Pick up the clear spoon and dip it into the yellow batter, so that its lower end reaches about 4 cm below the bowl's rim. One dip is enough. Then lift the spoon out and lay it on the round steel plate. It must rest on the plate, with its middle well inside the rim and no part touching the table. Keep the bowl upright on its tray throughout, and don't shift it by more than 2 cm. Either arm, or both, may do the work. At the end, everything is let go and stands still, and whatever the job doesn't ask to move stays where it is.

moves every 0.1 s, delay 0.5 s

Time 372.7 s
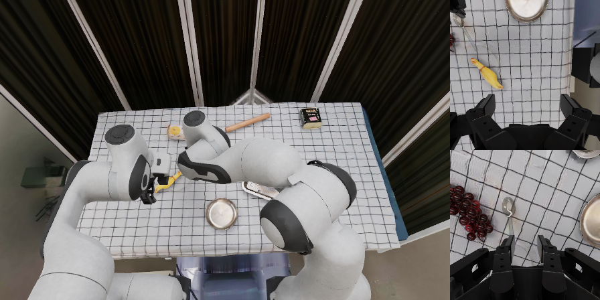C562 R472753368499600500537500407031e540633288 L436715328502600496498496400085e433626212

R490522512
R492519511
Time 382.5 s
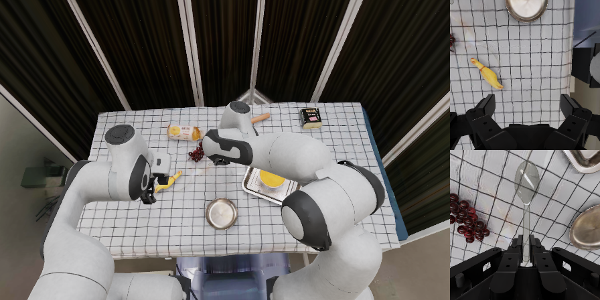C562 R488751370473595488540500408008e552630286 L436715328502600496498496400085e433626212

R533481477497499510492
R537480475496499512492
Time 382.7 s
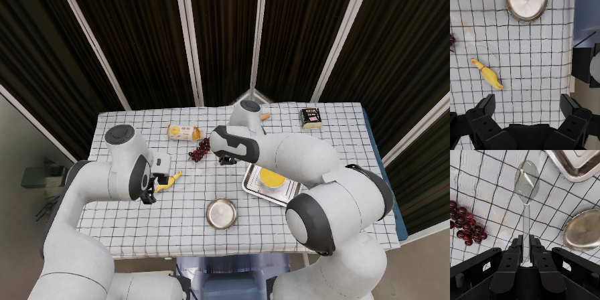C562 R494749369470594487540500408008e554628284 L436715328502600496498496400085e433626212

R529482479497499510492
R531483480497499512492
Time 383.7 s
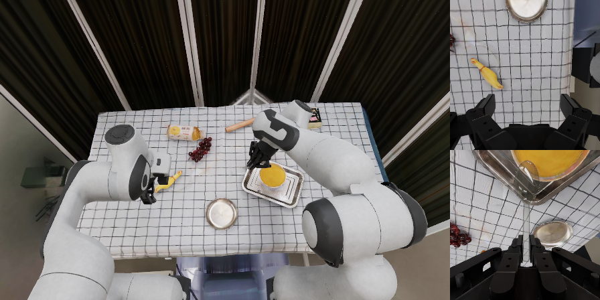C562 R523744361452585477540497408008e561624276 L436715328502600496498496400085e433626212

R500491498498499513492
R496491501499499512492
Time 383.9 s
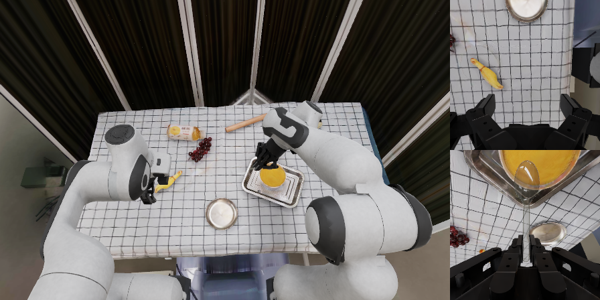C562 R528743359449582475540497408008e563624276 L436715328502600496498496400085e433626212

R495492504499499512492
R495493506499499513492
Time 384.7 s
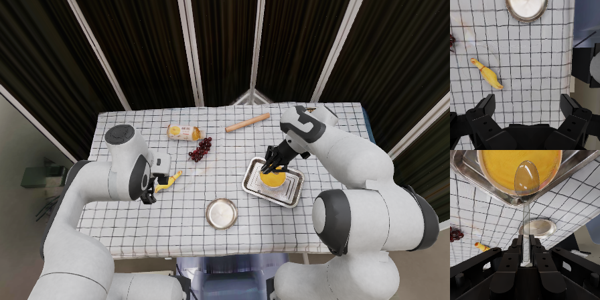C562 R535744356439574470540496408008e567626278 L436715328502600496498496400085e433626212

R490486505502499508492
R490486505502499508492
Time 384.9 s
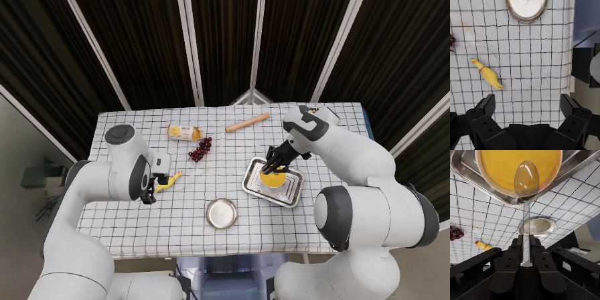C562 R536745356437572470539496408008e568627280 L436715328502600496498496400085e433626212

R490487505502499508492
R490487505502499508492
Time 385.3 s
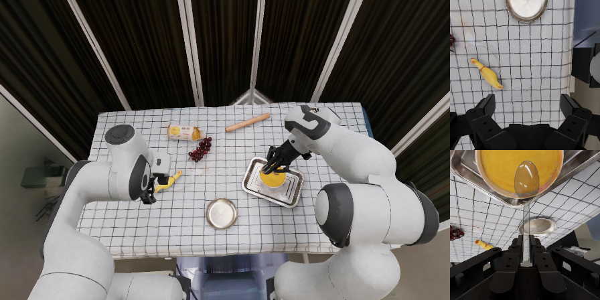C562 R536745356436571469540496408008e569627281 L436715328502600496498496400085e433626212

R490487504501499508492
R490487505501500508492
R490487505502500508492
R490487505502500508492
R490487505502500508492
R491487505502499508492
R491487505502499508492
R493489504501499506492
R494491503501500505492
R494492503501500505492
R494492503501500505492
R494492502501500505492
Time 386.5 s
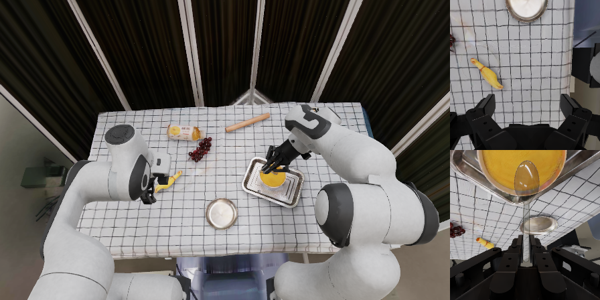C562 R536745357435570470540497408008e569627281 L436715328502600496498496400085e433626212

R494492502501500505492
R494492502501500505492
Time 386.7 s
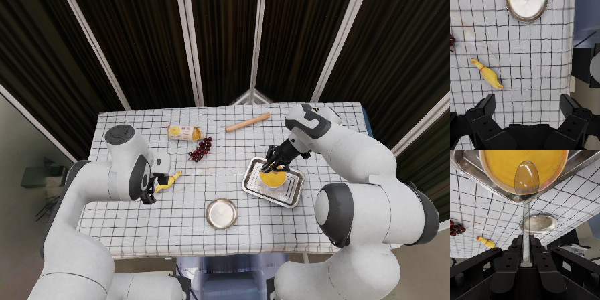C562 R535744357435570470540498408008e569627281 L436715328502600496498496400085e433626212

R494492502501500505492
R491504501502501505492
R489515500503502505492
R490519499502502503492
R492525498
R494525497
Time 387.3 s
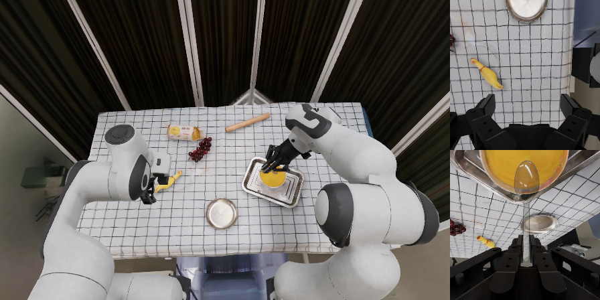C562 R535744357434569470540498408008e569627281 L436715328502600496498496400085e433626212

R494523498
R495520499
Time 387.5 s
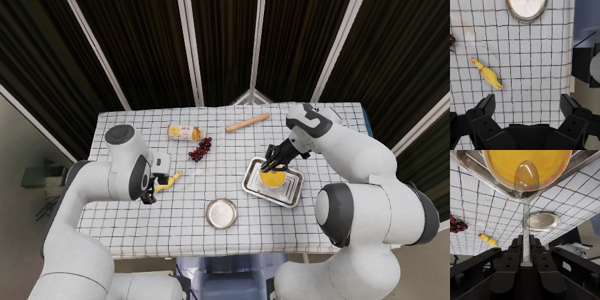C562 R534744357433568471539500408008e569627281 L436715328502600496498496400085e433626212

R495517499
R495515499
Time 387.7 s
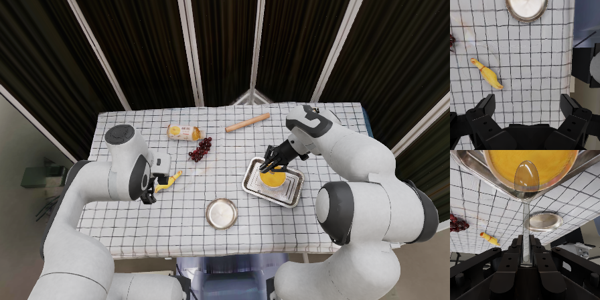C562 R533746357431567472539501408008e570628282 L436715328502600496498496400085e433626212

R495513499
R495513499
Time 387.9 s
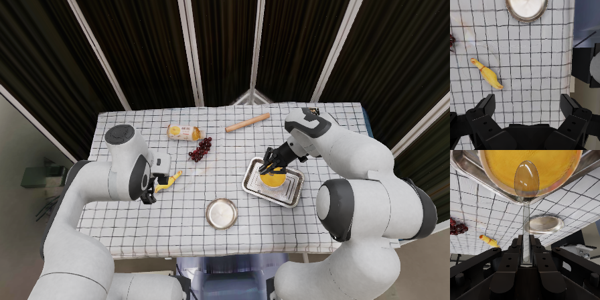C562 R533749357431566472538501408008e571629284 L436715328502600496498496400085e433626212

R495513499
R495511499
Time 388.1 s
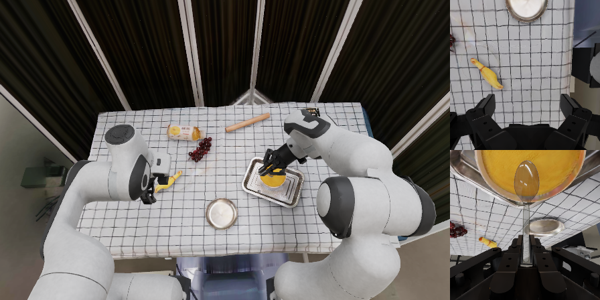C562 R533752357431566472538501408008e571630285 L436715328502600496498496400085e433626212

R495508499
R495506499
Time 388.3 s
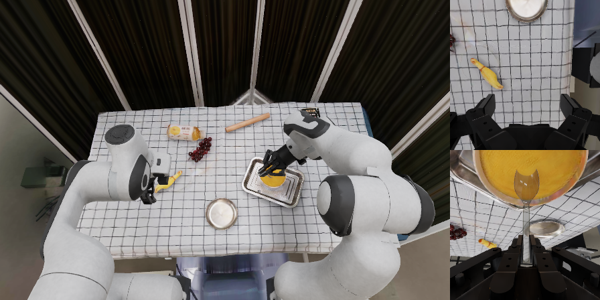C562 R533754357430566472538501408008e572631286 L436715328502600496498496400085e433626212

R495504499
R496503499
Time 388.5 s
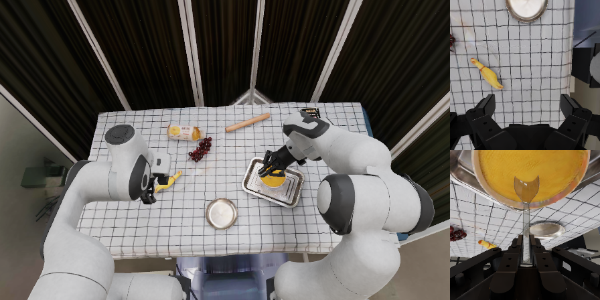C562 R533755357430566472538501407008e572631287 L436715328502600496498496400085e433626212

R497502498
R499501498
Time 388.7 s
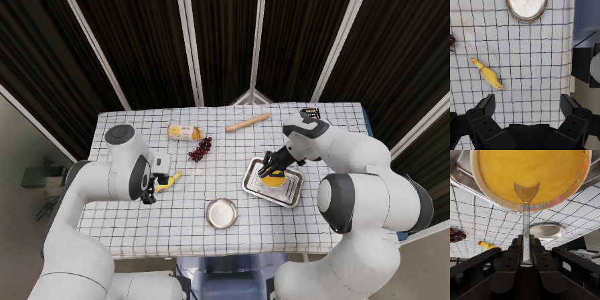C562 R533756357430566472538501407008e572632288 L436715328502600496498496400085e433626212

hold
hold
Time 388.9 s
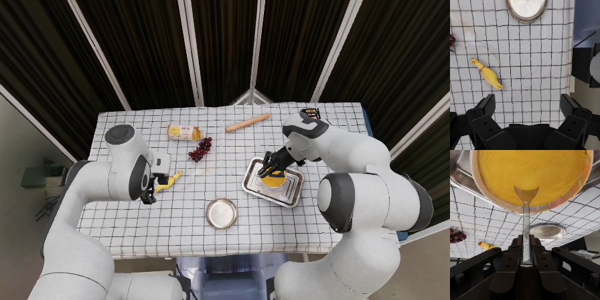C562 R532757357430566472538501407008e572632288 L436715328502600496498496400085e433626212

hold
hold
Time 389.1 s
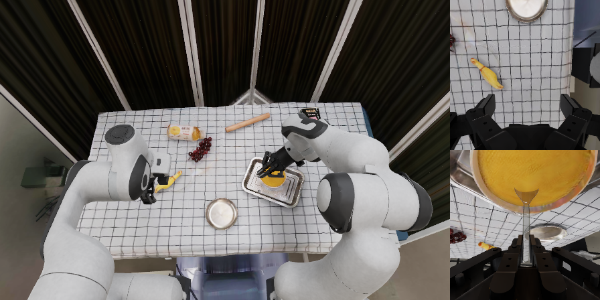C562 R532757357431566472538501407008e572632288 L436715328502600496498496400085e433626212

hold
hold
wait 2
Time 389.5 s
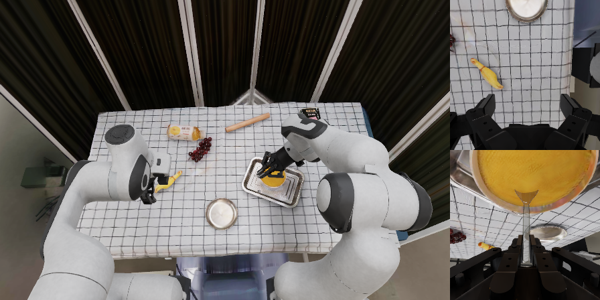C562 R532757357431567473538501407008e572632288 L436715328502600496498496400085e433626212

R499500500
R500501500
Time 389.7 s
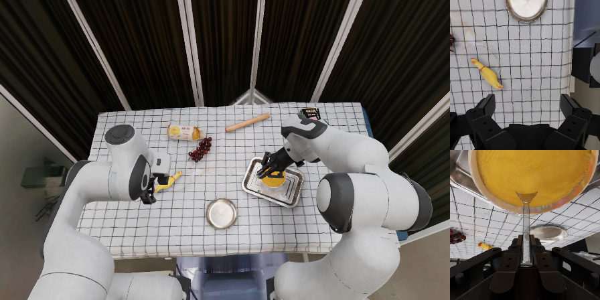C562 R532758357431567473538502407008e572632288 L436715328502600496498496400085e433626212

R500502500
R500503500
R500503500
R500503500
R500502500
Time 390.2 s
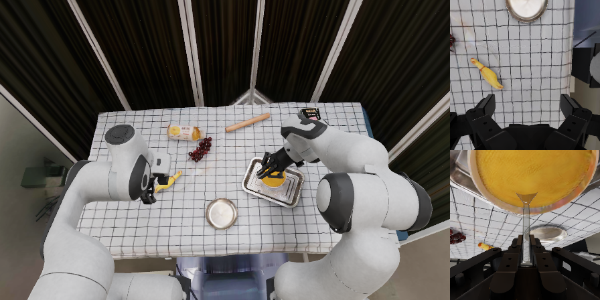C562 R532758357431567473538502407008e572632288 L436715328502600496498496400085e433626212

hold
hold
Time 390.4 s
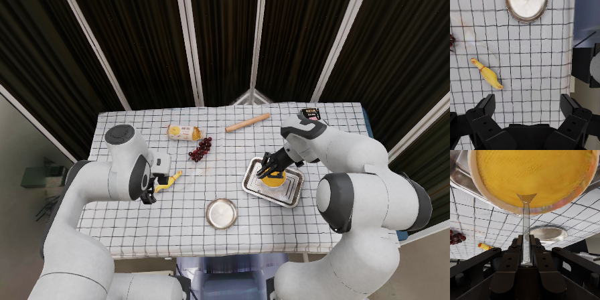C562 R531758357431567473538502407008e572632288 L436715328502600496498496400085e433626212

R500488500499499500492
R500475500498497500492
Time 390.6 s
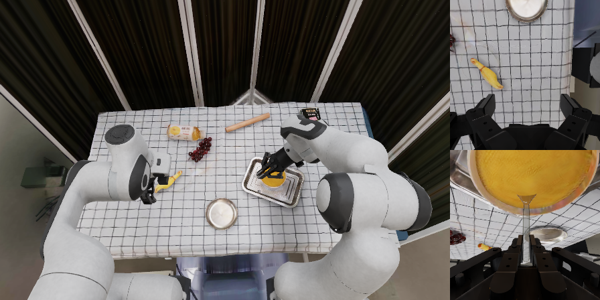C562 R532758357431567473538502407008e572632288 L436715328502600496498496400085e433626212

R490458494501497494492
R482443489503498487492
R472446481505499483492
R466454470505499480492
R465467464506500479492
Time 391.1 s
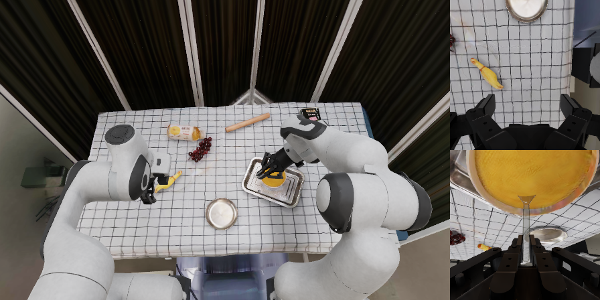C562 R531758357431567473538502408008e572631288 L436715328502600496498496400085e433626212

R478482469504501484492
R480492470504501485492
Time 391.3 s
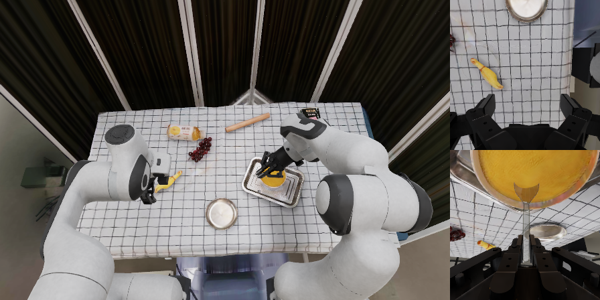C562 R530754357432568473539502408008e570630286 L436715328502600496498496400085e433626212

R480498472503502487492
R474501472504502486492
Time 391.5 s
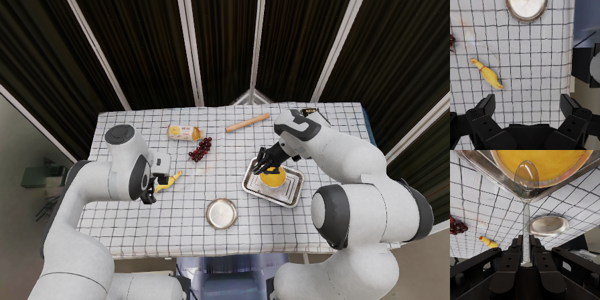C562 R525746356436573474540503408008e565626279 L436715328502600496498496400085e433626212

R479500477503502489492
R476501476503502489492
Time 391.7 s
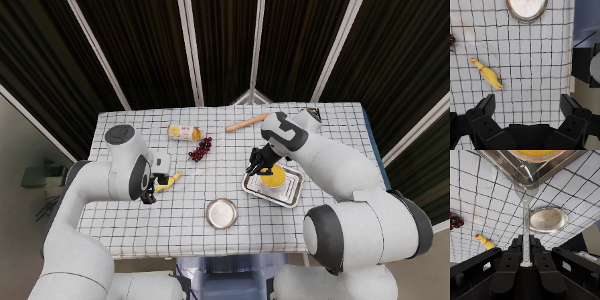C562 R518741352443579476541502409008e559622270 L436715328502600496498496400085e433626212

R475503476504502489492
R471506474505502488492
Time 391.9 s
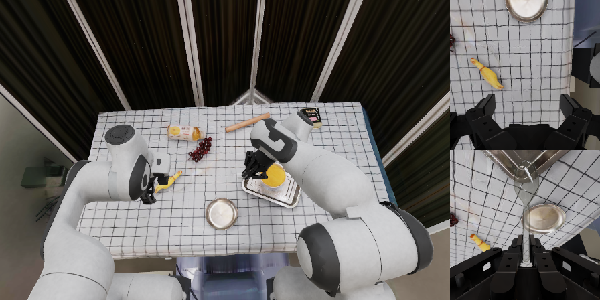C562 R515740348449583478542502409008e556620263 L436715328502600496498496400085e433626212

R477505478504502490492
R476508477504502489492
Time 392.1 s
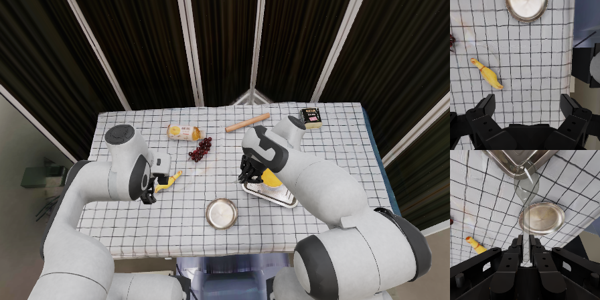C562 R510741344453586480542501409008e553620259 L436715328502600496498496400085e433626212

R477511478504502489492
R474516477505502487492
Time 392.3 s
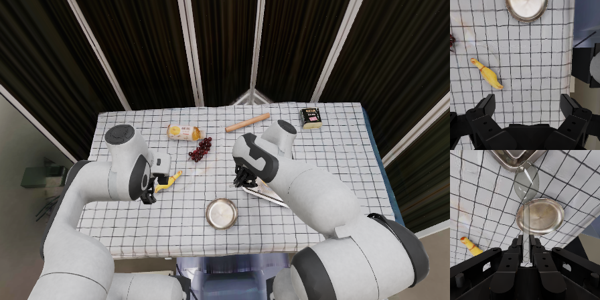C562 R506742341457588481542501409008e551619256 L436715328502600496498496400085e433626212

R481513482504501489492
R482517482504500488492
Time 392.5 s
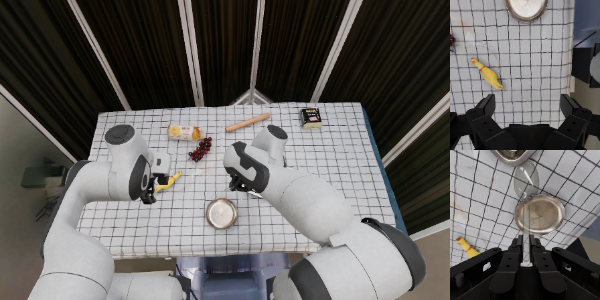C562 R501744338462591483542501409008e550619253 L436715328502600496498496400085e433626212

R483522484504500487492
R480528484505500485492
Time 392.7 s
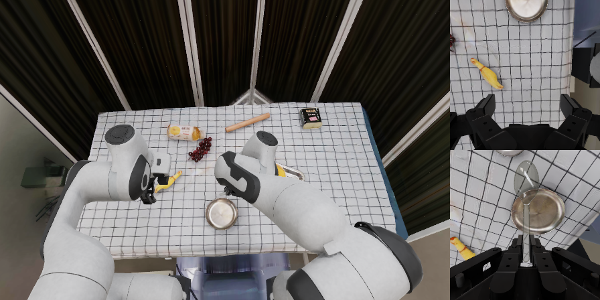C562 R497745334465593485542501409008e548619251 L436715328502600496498496400085e433626212

R482525488503500489492
R480531489501500492492
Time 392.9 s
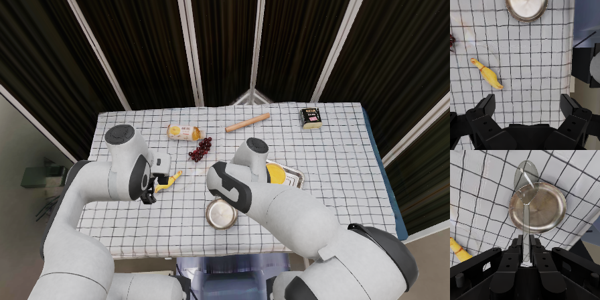C562 R492748331469594487541501409008e547619250 L436715328502600496498496400085e433626212

R483534493500500495492
R485536495500500496492
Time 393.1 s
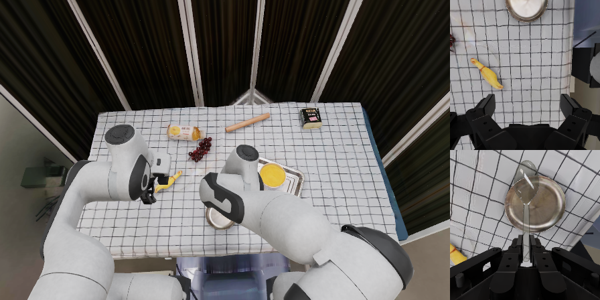C562 R489750328474596490541501409008e546619249 L436715328502600496498496400085e433626212

R484535495
R485530496
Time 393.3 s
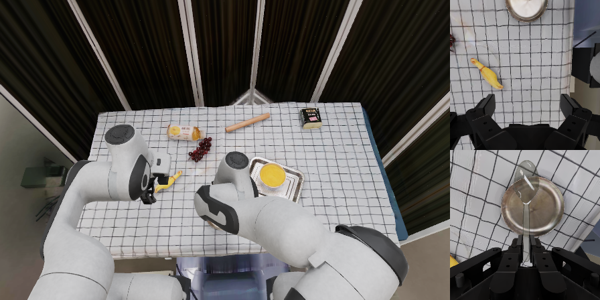C562 R488753325481598493541502409008e545620249 L436715328502600496498496400085e433626212

R488525498
R492521501
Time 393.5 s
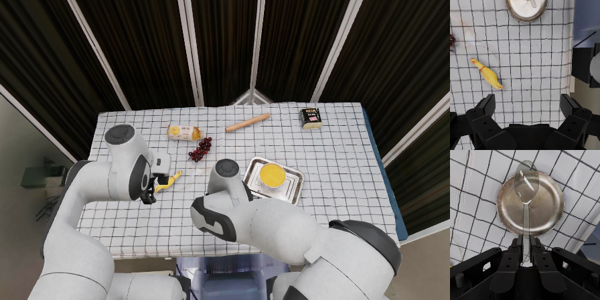C562 R485757323486599495541502409008e545620252 L436715328502600496498496400085e433626212

R494518503
R494516503
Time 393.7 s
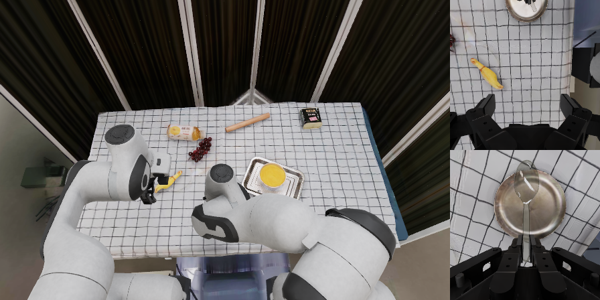C562 R484761322489599497541502409008e545621258 L436715328502600496498496400085e433626212

R494514503
R494514503
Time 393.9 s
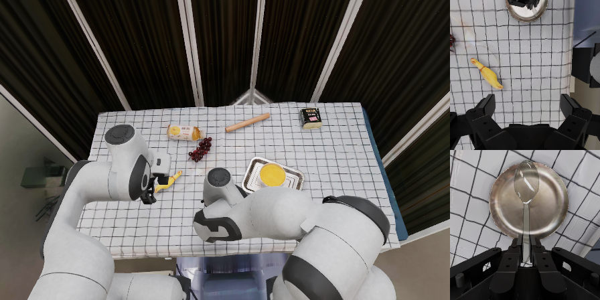C562 R482765320489599496542501409008e546622264 L436715328502600496498496400085e433626212

R494514504
R494512504
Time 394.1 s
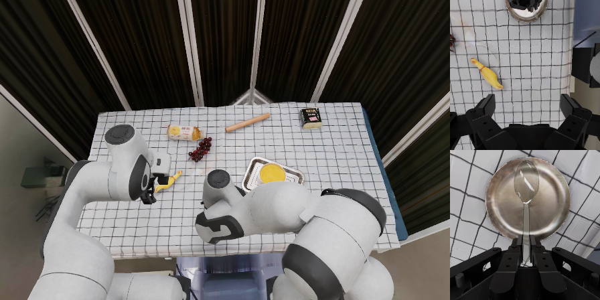C562 R482768320488599496542501409008e546623268 L436715328502600496498496400085e433626212

R495510504
R495507505
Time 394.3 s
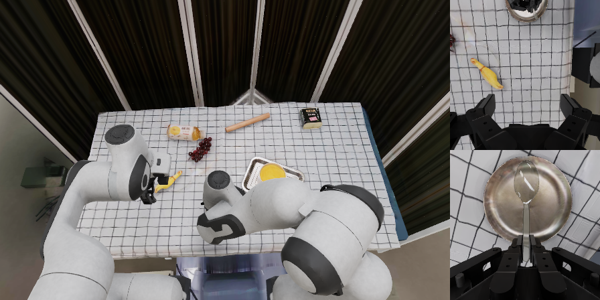C562 R482770320488599496542501409008e546623270 L436715328502600496498496400085e433626212

R495505506
R495504506
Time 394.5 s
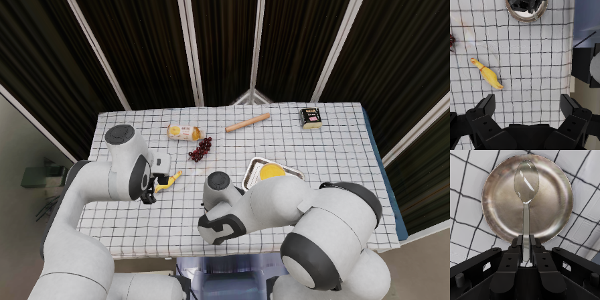C562 R482771320488599496542501409008e546624273 L436715328502600496498496400085e433626212

R494504506
R494504506
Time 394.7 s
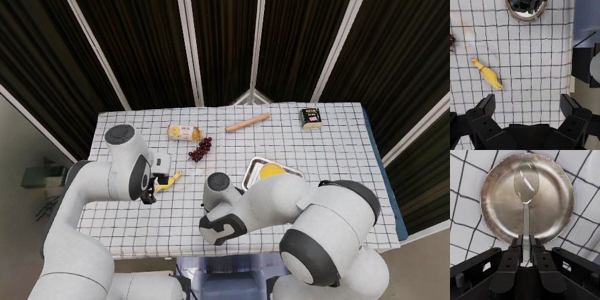C562 R482772319488599496542501409008e546624274 L436715328502600496498496400085e433626212

R494504505
R495503505
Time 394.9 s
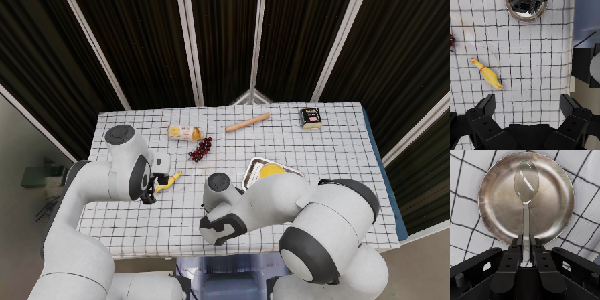C562 R482773319488599495541501409008e546625274 L436715328502600496498496400085e433626212

R495503505
R496503504
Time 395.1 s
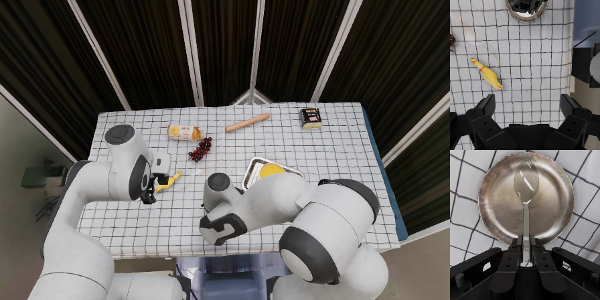C562 R482773319488599495541501409008e546625274 L436715328502600496498496400085e433626212

R496502503
R497502503
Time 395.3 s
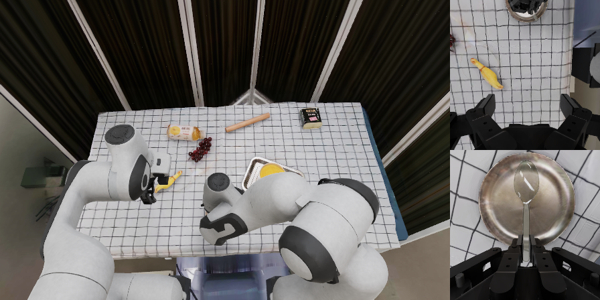C562 R482773319488599495541501409008e546625275 L436715328502600496498496400085e433626212

R497501503
R497501503
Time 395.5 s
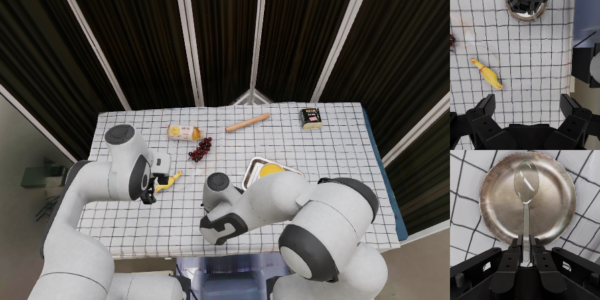C562 R481773320488599495541501409008e546625275 L436715328502600496498496400085e433626212

R497501503
R497501503
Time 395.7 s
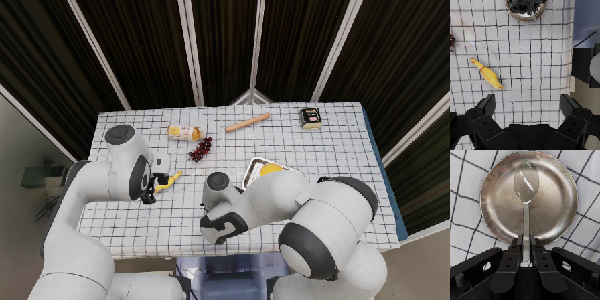C562 R481773320488599495541500409008e546625276 L436715328502600496498496400085e433626212

R497501503
R497501503
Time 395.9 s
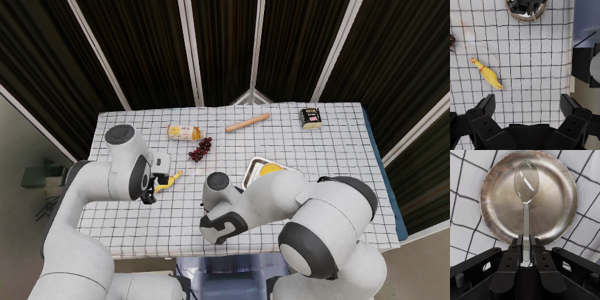C562 R481774320488599495541500409008e546626276 L436715328502600496498496400085e433626212

R498501502
R499501501
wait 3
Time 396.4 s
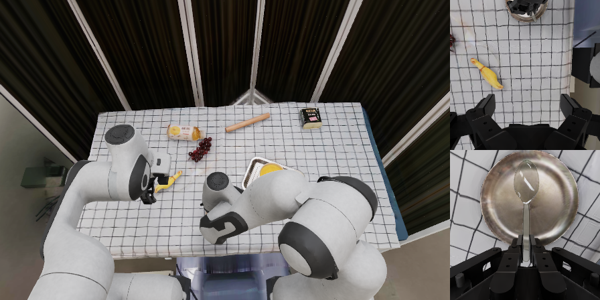C562 R481774320488599495541500409008e546626276 L436715328502600496498496400085e433626212

hold
R500502499
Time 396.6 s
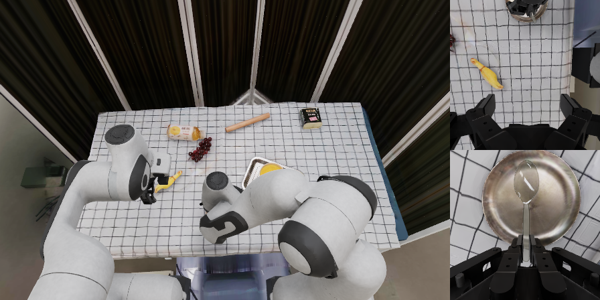C562 R480774321488599495541501409008e546626277 L436715328502600496498496400085e433626212

R500505497
R500505497
